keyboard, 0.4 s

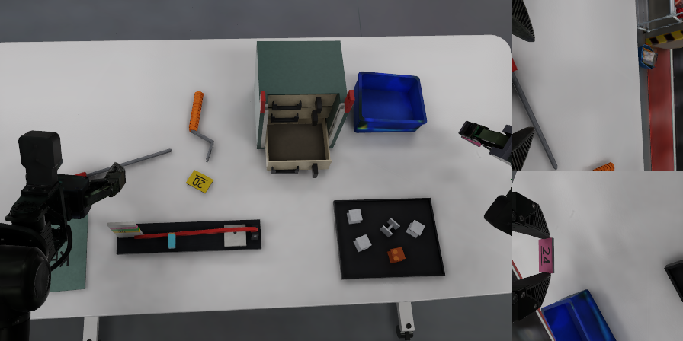R 446 783 401, -8 80 59, -90 -32 31, 43. L -277 812 352, 4 66 75, 100 0 -6, 96. Camera 858, 3 92 38, 100 -4 0

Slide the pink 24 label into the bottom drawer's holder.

R> a38 r6 s13 i1 e11 j11 x11
